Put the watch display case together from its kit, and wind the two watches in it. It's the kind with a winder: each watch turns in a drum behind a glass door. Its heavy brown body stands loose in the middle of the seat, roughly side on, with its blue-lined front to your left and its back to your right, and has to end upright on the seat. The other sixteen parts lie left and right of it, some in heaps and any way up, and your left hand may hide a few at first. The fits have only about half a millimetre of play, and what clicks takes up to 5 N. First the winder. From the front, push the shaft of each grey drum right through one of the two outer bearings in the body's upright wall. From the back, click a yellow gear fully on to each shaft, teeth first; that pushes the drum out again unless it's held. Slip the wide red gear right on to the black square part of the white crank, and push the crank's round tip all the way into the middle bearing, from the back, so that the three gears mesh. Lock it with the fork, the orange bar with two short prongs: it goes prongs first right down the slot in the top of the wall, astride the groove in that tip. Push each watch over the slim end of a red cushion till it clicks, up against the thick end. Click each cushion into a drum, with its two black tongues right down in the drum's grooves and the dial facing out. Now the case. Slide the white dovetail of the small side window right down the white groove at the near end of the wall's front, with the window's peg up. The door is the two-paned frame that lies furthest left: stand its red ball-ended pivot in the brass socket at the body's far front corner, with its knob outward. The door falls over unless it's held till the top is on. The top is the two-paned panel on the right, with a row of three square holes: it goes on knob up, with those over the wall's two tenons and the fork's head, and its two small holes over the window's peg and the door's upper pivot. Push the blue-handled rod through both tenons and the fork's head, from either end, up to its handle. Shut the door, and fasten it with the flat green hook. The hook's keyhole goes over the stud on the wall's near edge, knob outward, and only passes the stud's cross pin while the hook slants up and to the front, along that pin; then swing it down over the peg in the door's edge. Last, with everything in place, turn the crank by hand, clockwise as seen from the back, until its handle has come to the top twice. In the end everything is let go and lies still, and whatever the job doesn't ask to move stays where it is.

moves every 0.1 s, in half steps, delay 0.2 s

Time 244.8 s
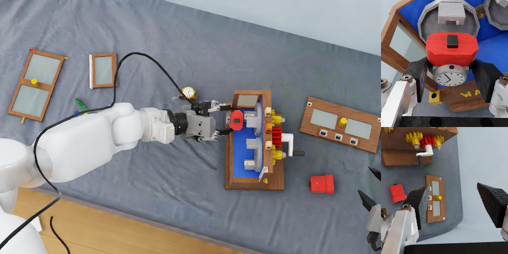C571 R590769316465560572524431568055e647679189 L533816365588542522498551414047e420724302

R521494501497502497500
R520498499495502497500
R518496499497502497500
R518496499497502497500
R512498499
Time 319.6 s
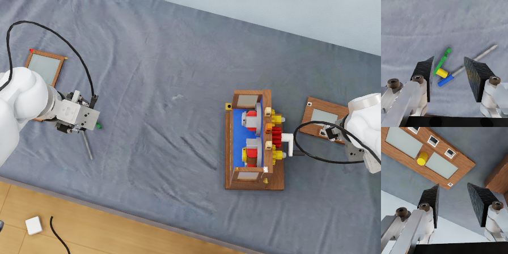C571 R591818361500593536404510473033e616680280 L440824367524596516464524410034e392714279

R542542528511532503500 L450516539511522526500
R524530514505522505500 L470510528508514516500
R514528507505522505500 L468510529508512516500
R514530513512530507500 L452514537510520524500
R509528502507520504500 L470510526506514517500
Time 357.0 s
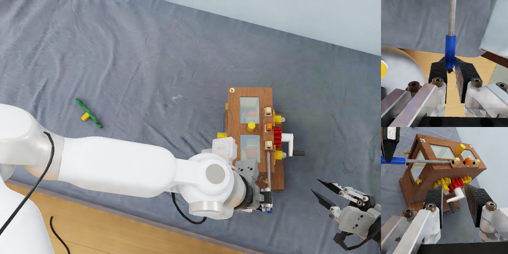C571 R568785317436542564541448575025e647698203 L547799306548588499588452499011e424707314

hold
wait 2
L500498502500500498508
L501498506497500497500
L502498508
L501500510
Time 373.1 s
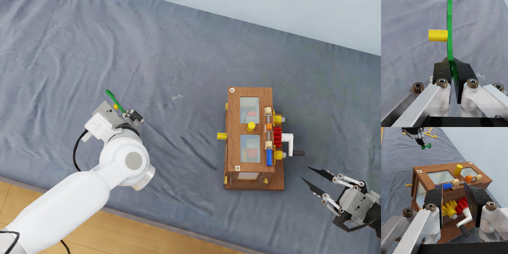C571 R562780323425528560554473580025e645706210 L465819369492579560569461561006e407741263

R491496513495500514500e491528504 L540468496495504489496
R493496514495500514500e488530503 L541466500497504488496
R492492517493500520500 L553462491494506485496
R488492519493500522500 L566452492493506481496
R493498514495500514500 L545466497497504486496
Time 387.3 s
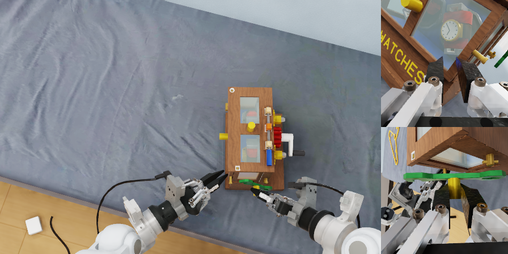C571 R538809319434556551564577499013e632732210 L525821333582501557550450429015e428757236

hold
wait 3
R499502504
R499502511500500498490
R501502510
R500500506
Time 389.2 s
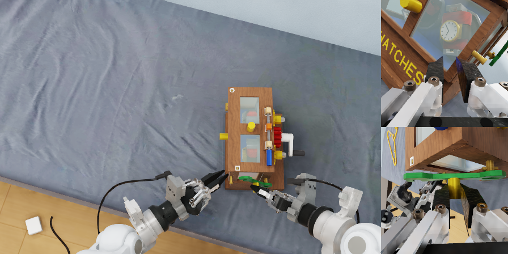C571 R538810321435556551565576499013e631732211 L525821333582501557550450429015e429757236

R500498508
R502498508
R502498508
R502498508
R502498508
R502498508
R502498508
R502498508
R502498508
R502498508
R502498508
R502498508
R502498508
R502498508
R502498508
R501498506
R500498506500500502490
R501496506501500506490
R505494505501500510490
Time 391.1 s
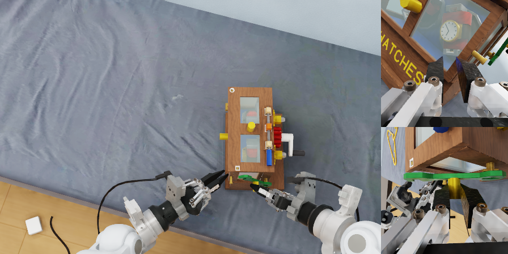C571 R538810322434556550565576499013e631733212 L525821333582501557550450429015e429757236

R505496505502502508490
R505498505
R501502506501500489490
R499506504499500480490
R497502505500500485490
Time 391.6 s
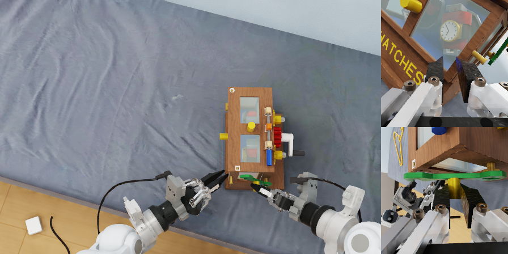C571 R538809322432554550562579499013e631733211 L525821333582501557550450429015e429757236

R499498504
R501496506501502506490
R503496505502502510490
R505496505502502508490
R503498505
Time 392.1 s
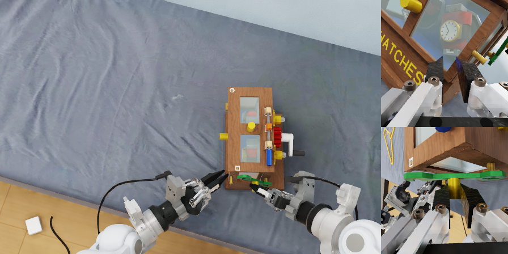C571 R538810322435557550565576499013e631733212 L525821333582501557550450429015e429757236

R503498505
R503498505
R503498505
R503500503
R503500503
R503500503
R503500503
R503500503
R503500503
R503500503
R503500503
R502500500
R501498498
R502498500
hold
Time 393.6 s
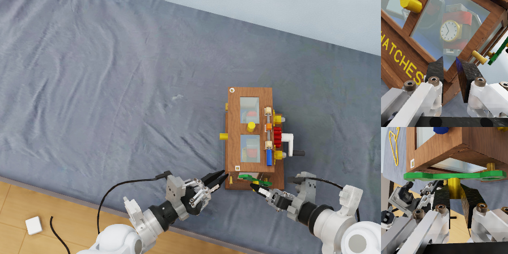C571 R538809322434555551564577499013e631733212 L525821333582501557550450429015e429757236

R500500502
R501500504
R501500506
R501500506
hold
hold
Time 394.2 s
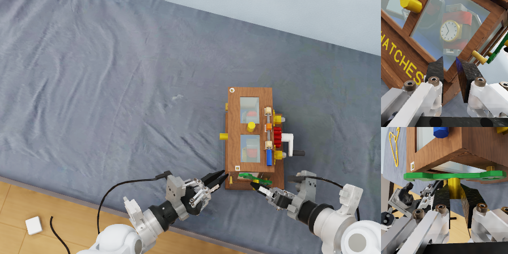C571 R538809323434555551564577499013e631733212 L525821333582501557550450429015e429757236

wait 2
R501500504500498502490
R500500508
R501500510
R501500510
R500500506
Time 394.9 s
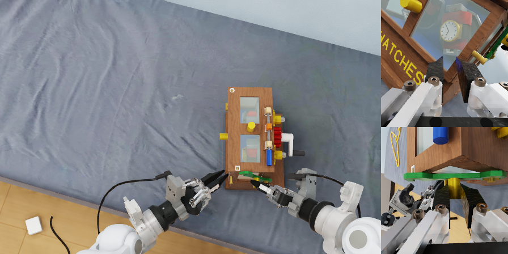C571 R538809324433555551563578499013e630733213 L525821333582501557550450429015e429757236

R501500506
R501500506
R501500506
R501500506
R501500506
R501500506
R501500506
R501500506
R501500506
R501500506
R501500506
R501500506
R499502504502500493505
R499504502501500487500
R497506503500500484500
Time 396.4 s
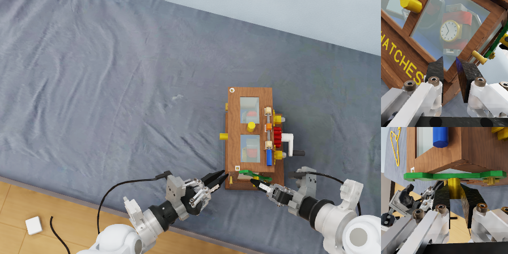C571 R538809324433555550563577500013e630734214 L525821333582501557550450429015e429757236

R497506503501500481500
R497506503501500479500
R497506503501500479500
R498508500502498477500
R498508499503496472500
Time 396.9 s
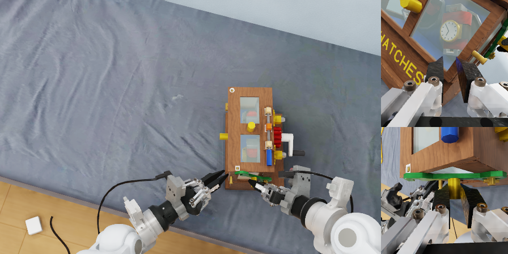C571 R537811324443566550576566500013e629734216 L525821333582501557550450429015e429758236

R498508499503496472500
R498508499502496475500
R498508499502498477500
R498508499502498477500
R498510499499498473500e488508532
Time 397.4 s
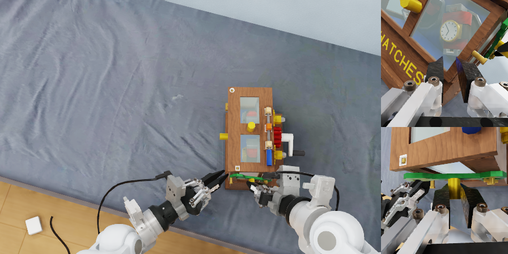C571 R537813324456575550587549503013e627736220 L525821333582501557550450429015e429758236

R498510500499500471500e483510539
R500508500499500473500
R500508500500498477500
R500508500501498479500
R500508500501500481500
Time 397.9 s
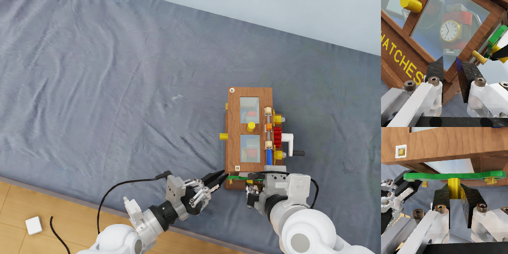C571 R536815324474583549596529503013e623739227 L525821333582501557550450429015e429758236

R500508500499500482500
R500508500499500480500e485502537
R500508500499500480500e486500541
R500508500501498479500
R500508500501498481500
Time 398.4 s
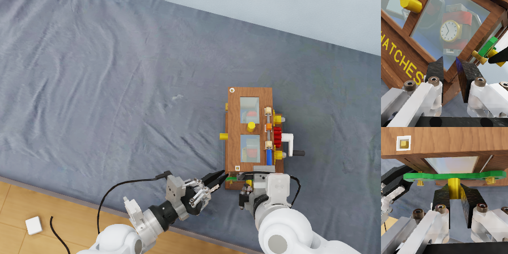C571 R537817324488586549599512503013e618742233 L525821333582501557550450429015e429758236

R500508500499498482500
R500506500500500484500
R500506500500500485500e486496534
R500504500500498492500e494492526
hold
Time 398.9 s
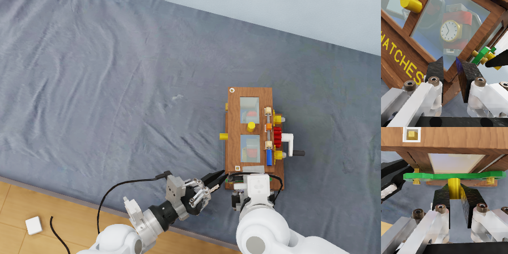C571 R537818324502587549600497502013e612744239 L525821333582501557550450429015e429758236

hold
hold
hold
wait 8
R500502500500500500514
R502500500500498500510
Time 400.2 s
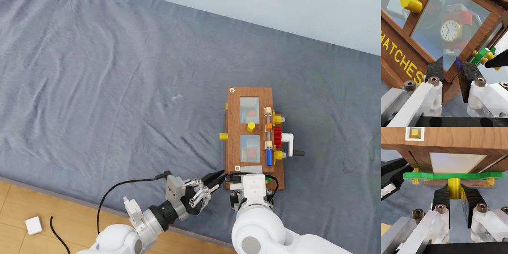C571 R537818324503587549600494503013e612743242 L525821333582501557550450429015e429758236

R500498498500498502507
hold
R497484488 L487500491
R497468478 L475500482
R501462471501498498500e519482503 L461502475
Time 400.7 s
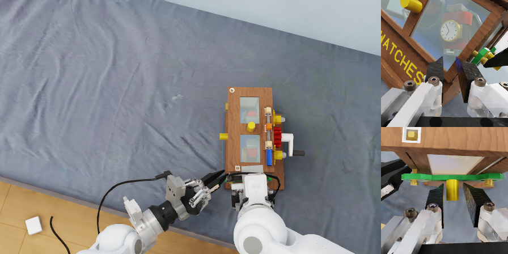C571 R537817324503587549600495504022e614742242 L525820332582500557549450429015e428757235

R504466468503496497500e525478500 L450506475
R515484461509488494500 L455506478e489492472
R526498456510484489500 L463506483e495494472
R533512452511480485500 L476504494
R532512463514476484500 L487504499
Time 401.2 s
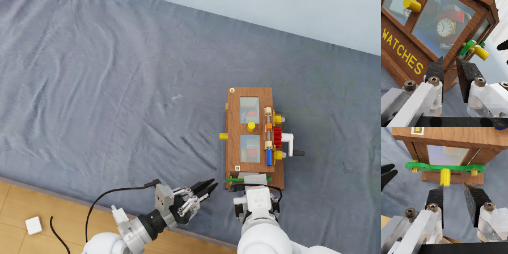C571 R540811318504584554599490508022e618739240 L518820327583500556549450428015e425755231

R532516473516474482509 L492504500
R531514484516474482509 L492504500
R530510495516474482507 L492504500
R532510498517474479500 L494504500
R532512502517474479500 L494504500e510504491
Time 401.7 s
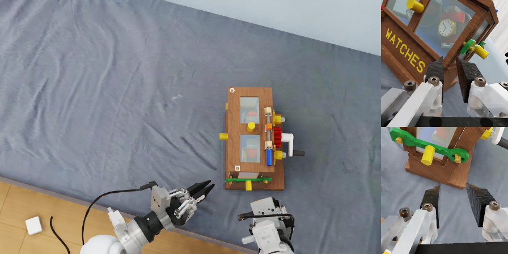C571 R547812314503574568593473526030e627733234 L517820326582500557549450429015e425755230

R531514500515474480500 L496502501e512504491
R531510507517476479500
R531510507517476479500
R529512509517474479500
R532512511517474479500
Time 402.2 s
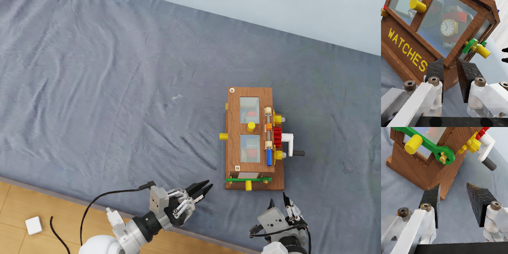C571 R553813317497560580578451539031e632726233 L516820326582501557550450429015e426755228

R530510513517476479500
R528510513517476479500
R529510515518474481500
R531510517517474479500
R534510520517476479500
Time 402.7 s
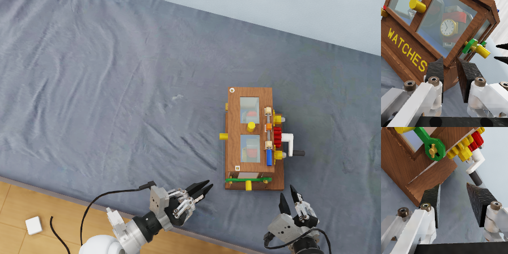C571 R559814321485545588555430545031e635721235 L516820326582501557550450429015e426756228

R530510521517476479500
R531510523517476479500
R527508526517474479500e501496504
R525508527519474479500e500498506
R532506527520478481500
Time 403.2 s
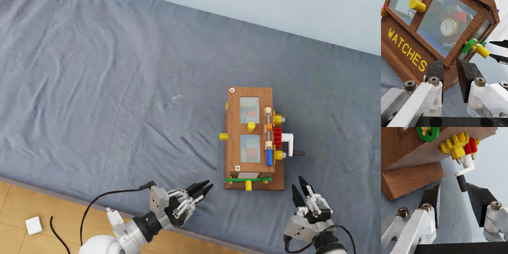C571 R564814326472534590533416542031e636718237 L516820326582501557550450429015e426756228

R521506517512486489500
R514506515510488489500 Le509504496
R510504514512484489500 Le509504496
R514504515512486489500
R511502510506494492500
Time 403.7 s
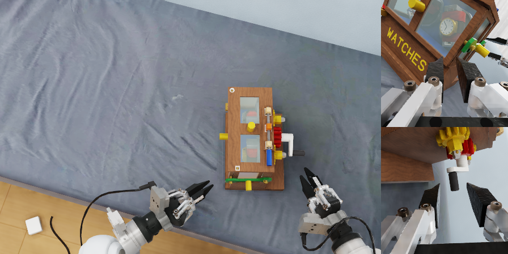C571 R569815332460526588514407534031e635717239 L516820326582501557550450429015e426756228

R506502507505494495500
R504502507507490494500
R509504512508488492500
R506504507505494495500
R506502507503496495500
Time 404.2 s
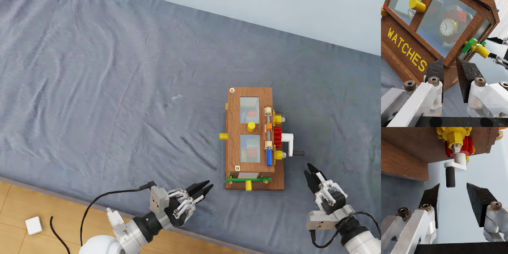C571 R571815334455523586506404529031e634718242 L516820326582501557550450429015e427756227

R503502505505492495500
R503500505503494497500
hold
R497502497
R497502497
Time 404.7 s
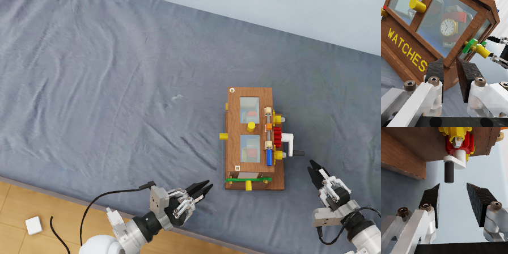C571 R573816336452522585501403525031e633718244 L516820326582501557550450429015e427756227

R497502497
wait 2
R492504510
R485506522498502499500
R481508530
R483502531
R488500526
R493502520
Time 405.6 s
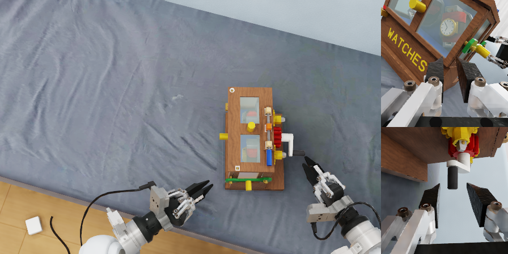C571 R570817339452523585500404527031e632719246 L516820326582501557550450429015e427756227

R494502518
R494502516
R497502511
R497502511
R495504514
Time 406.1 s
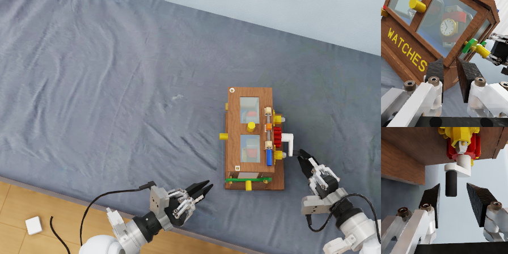C571 R567818343452523585500404526031e630720248 L516820326582501557550450429015e427756227

R495502514
R498502509500500500469
R501500504500500500469
R500500502500500500479
R500500502500500500488
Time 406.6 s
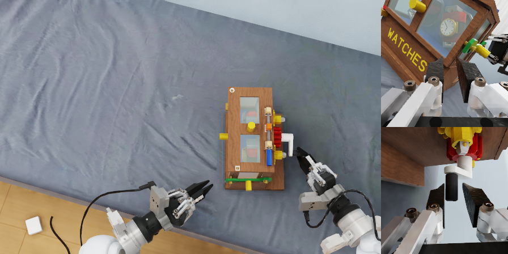C571 R566818345452523585500404526013e629721249 L516820326582501557550450429015e427756227

R500500502500500500488
R500500502500500500488
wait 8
R499494496500500500506
R499488494
R499476496
R500468498
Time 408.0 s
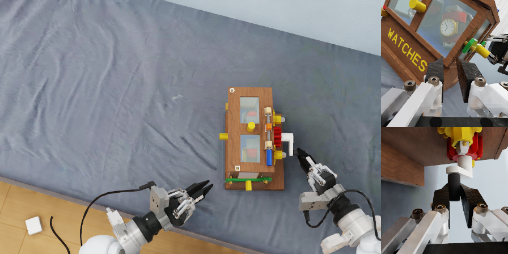C571 R566818345452523585500404526013e629721249 L516820326582501557550450429015e427756227

R499464504
R499464511
R498468517
R500472523
R499478527
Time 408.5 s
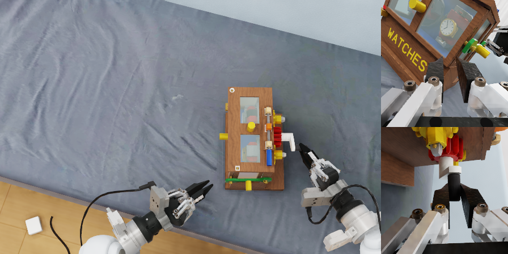C571 R567811347452523585500404527013e632716248 L516820326582501557550450429015e427756227

R500482531
R499490535
R499494537
R499504535e487514507
R500510533e485518508
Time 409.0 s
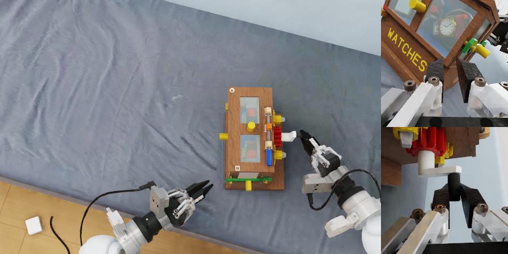C571 R567807355452523585501404527013e631715251 L516820326582501557550450429015e427756227

R501518529
R501524527
R501530520
R502534514
R501536506
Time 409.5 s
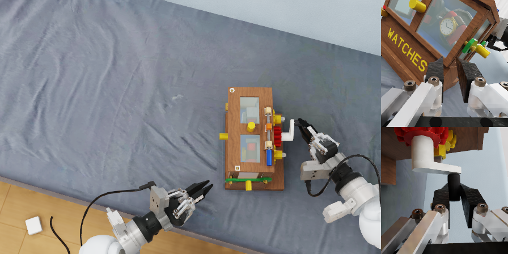C571 R567811362452523585501404526013e627719254 L516820326582501557550450429015e427756227

R502538500
R502540491
R500540485
R500538477
R499534473
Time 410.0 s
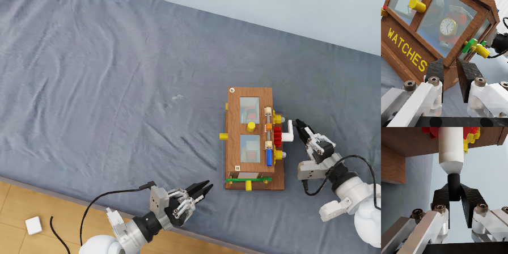C571 R567819363452522585501403526013e622725256 L516820326582501557550450429015e427756227

R499530465
R498526461
R497518457
R499510457e518502473
R499500457e523496469
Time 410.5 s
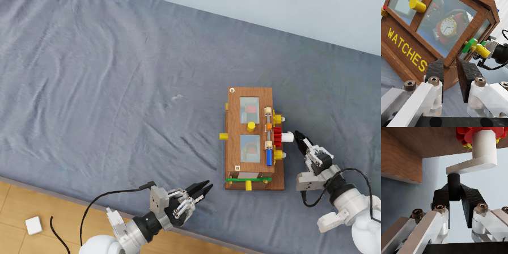C571 R567824356452523585500403526013e621728253 L516820326582501557550450429015e427756227

R500494461
R499486465
R500480467
R499472473
R498470478
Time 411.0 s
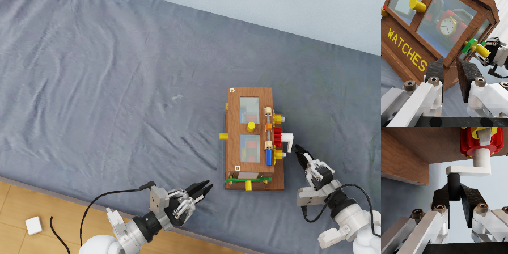C571 R566823348452523585500404526013e625726248 L516820326582501557550450429015e427756227

R500466485
R500464492
R500462500
R501462506
R502464514
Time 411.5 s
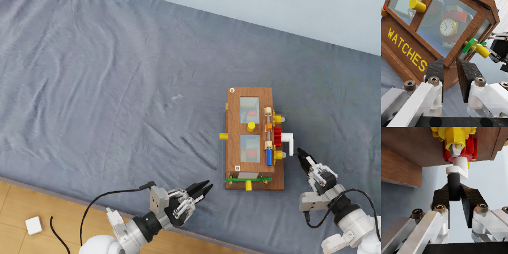C571 R566815345452523585500404527013e631721245 L516820326582501557550450429015e427756227

R501466520
R501472527
R501476529e504496499
R499486521e501500496
R500494515
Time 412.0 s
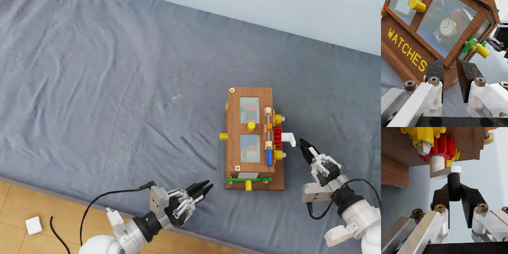C571 R567808350452523585500404527013e633716245 L516820326582501557550450429015e427756227

R499498513
R500498516
R500498516
R499498511
R501500510
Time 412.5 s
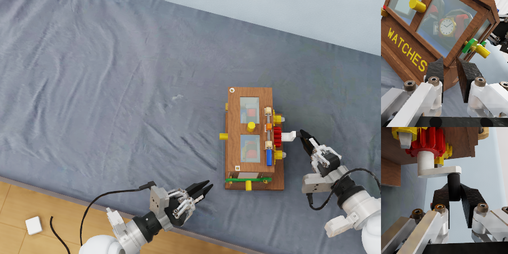C571 R567807354452523585501404526013e633717246 L516820326582501557550450429015e427756227

R499504513
R499504511
R499502504
hold
hold
